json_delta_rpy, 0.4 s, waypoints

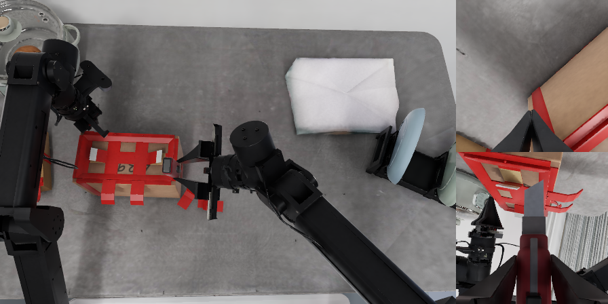R 321 58 251, 16 84 -51, -98 7 -20, 28. L 468 270 138, 5 -10 -99, -70 -71 4, 0. Camera 147 2 880, 32 -5 -95, -2 -100 5

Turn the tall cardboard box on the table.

{"right": {"position": {"x": 2.9, "y": 0.1, "z": -1.9}, "rotation": {"roll": -0.2, "pitch": 0.0, "yaw": -0.8}, "grip": 0.00}, "left": {"position": {"x": -36.7, "y": 21.8, "z": -8.6}, "rotation": {"roll": -0.1, "pitch": 5.1, "yaw": -1.4}}}
